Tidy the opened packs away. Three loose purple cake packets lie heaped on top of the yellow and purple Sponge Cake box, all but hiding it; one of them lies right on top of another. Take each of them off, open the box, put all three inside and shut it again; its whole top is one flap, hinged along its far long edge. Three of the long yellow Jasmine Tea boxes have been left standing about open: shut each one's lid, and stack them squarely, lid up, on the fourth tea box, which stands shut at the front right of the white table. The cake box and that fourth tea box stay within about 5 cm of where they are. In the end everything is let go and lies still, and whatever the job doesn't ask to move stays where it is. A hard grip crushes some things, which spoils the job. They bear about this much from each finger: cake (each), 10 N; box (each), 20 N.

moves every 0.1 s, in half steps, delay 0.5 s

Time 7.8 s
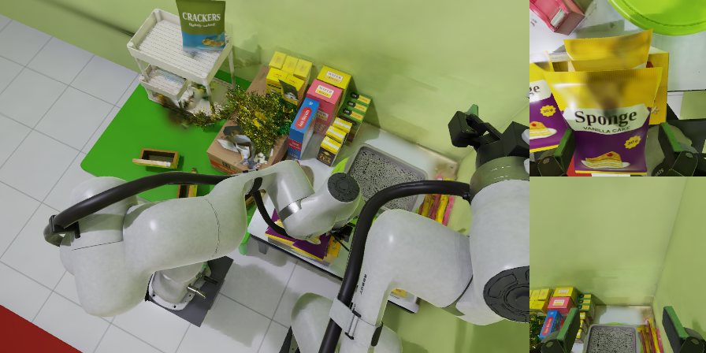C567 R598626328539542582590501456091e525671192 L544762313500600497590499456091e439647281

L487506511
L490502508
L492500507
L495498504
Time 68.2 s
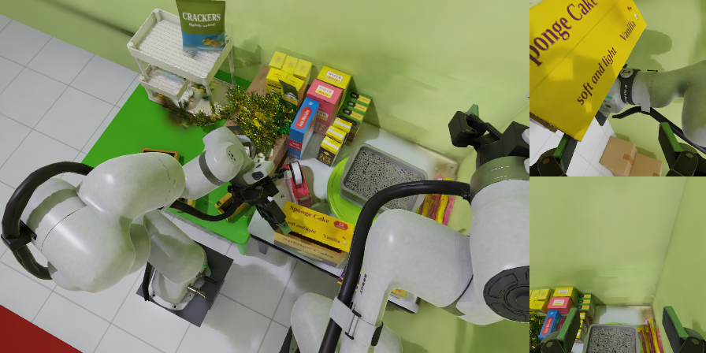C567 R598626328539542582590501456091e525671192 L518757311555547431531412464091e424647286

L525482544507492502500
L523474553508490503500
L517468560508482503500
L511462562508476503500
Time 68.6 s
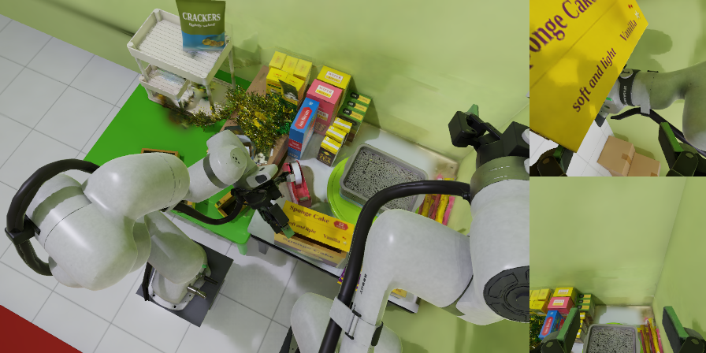C567 R598626328539542582590501456091e525671192 L520758309555547431531412465091e426647287

L506466555507472502500
L503470548509474501500
L501482532506480500500
L499494520504486500500
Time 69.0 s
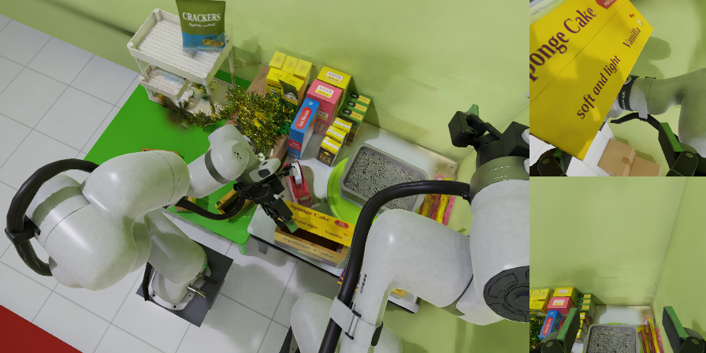C567 R598626328539542582590501456091e525671192 L523755313556548433533413464091e425647286

L497504510504490499500
L498508505502492499500
L498510505502494499500
L498510505502494499500
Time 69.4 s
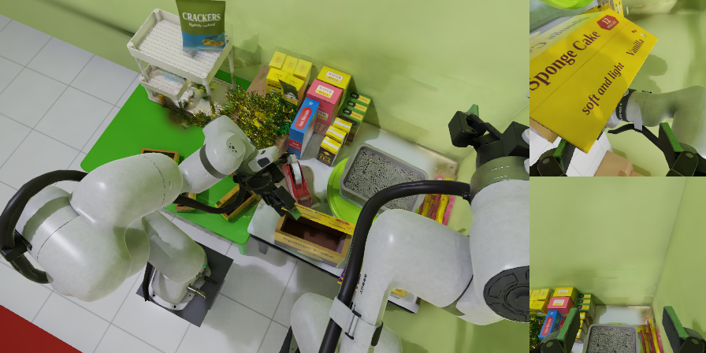C567 R598626328539542582590501456091e525671192 L524749321562551440537414465091e423648282

L500508504502494499500
hold
hold
L505496496
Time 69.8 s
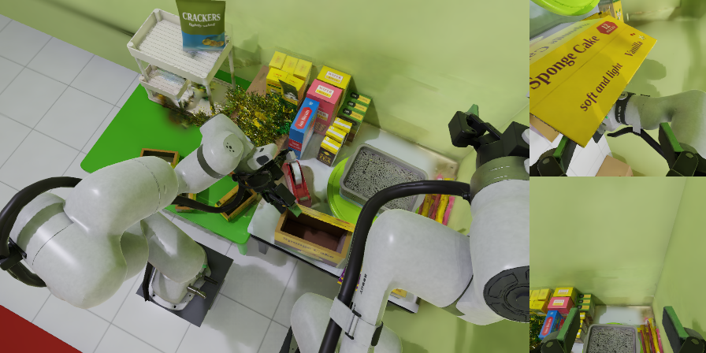C567 R598626328539542582590501456091e525671192 L524748322563552443539415466091e421649280

L505496496
L504498499
hold
hold
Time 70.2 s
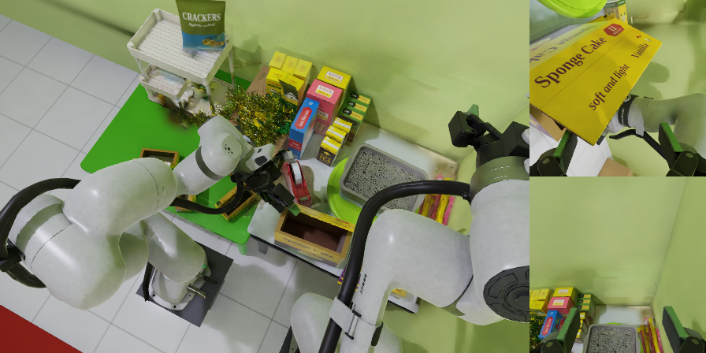C567 R598626328539542582590501456091e525671192 L523750323564553444540415466091e420649279

hold
L509498507503494501500
L516494513503488503500
L526488524509476507500
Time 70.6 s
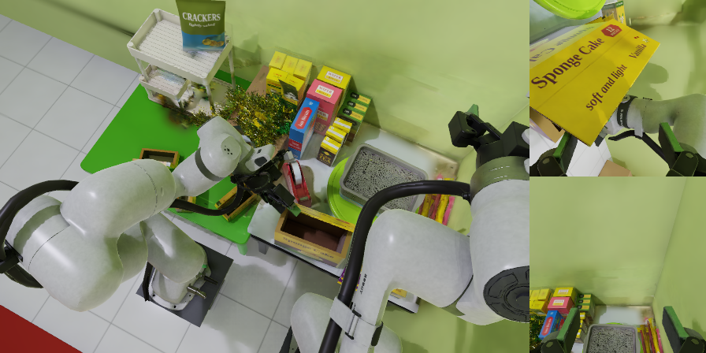C567 R598626328539542582590501456091e525671192 L524749322565552445539415466091e419649279

L533486530515468511500
L538486537520462514500
L536486538522458513500
L531492542523458515500
L530496544523458515500
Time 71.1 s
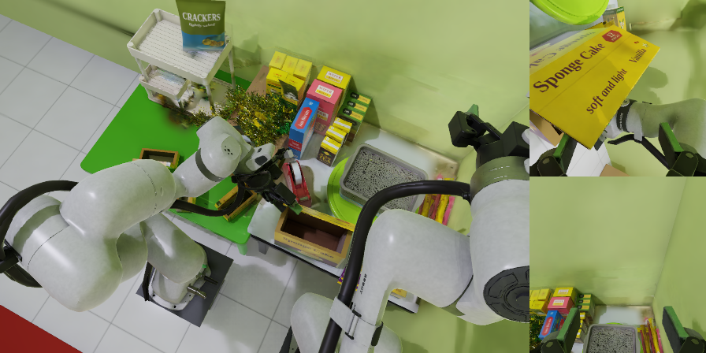C567 R598626328539542582590501456091e525671192 L526749325568553449542415467091e418650277

L527504549525460516500
L528510551526460518500
L529518553529464521500
L533520554530468523500
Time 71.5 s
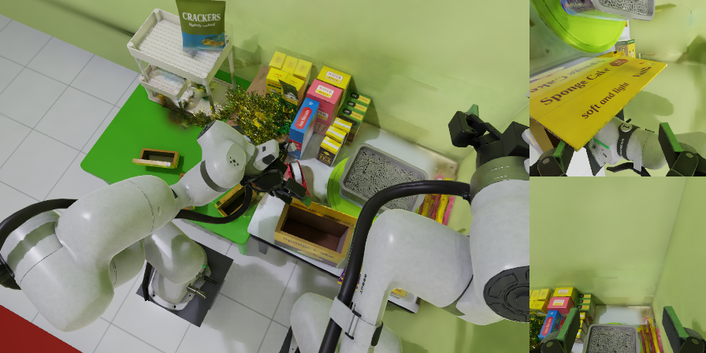C567 R598626328539542582590501456091e525671192 L532747331572561467552421468091e416652272

L538528554533472524500
L543536556533476524500
L541540551525484520500
L538540543518488519500
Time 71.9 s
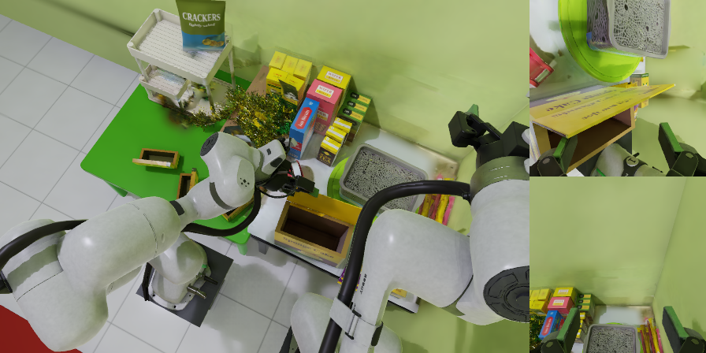C567 R598626328539542582590501456091e525671192 L535748340571570495566431472091e417655266

L528518511505498519500e558494499
L516496481497506520500
L505472451492512524500
L491456433488514526500
